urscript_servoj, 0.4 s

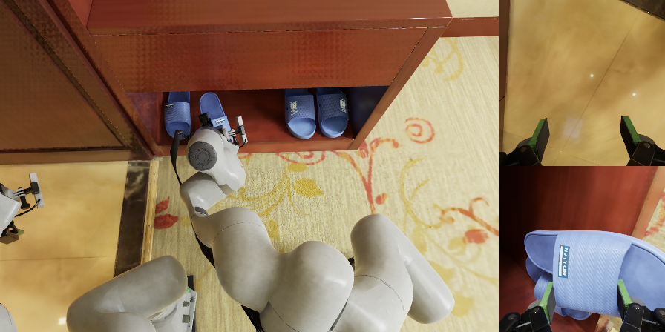R joints -63 -49 110 -126 40 165 107, 502 112 181, 64 -2 -77, -75 -20 -63, 72. L joints 20 -44 30 -153 31 122 100, 228 625 309, 8 20 -98, -93 -33 -15, 87. Camera -31 43 1086, 40 -4 -92, -11 -99 0
servoj([-1.1031, -0.8544, 1.9237, -2.2064, 0.6907, 2.8820, 1.8744]) # right
rq_move(44) # right
servoj([0.3485, -0.7675, 0.5214, -2.6768, 0.5383, 2.1379, 1.7527]) # left
rq_move(3) # left

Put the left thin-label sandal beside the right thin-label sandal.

servoj([-1.2929, -0.9766, 1.9885, -1.9770, 0.7372, 2.8265, 2.0254]) # right
rq_move(158) # right
rq_move(1) # left
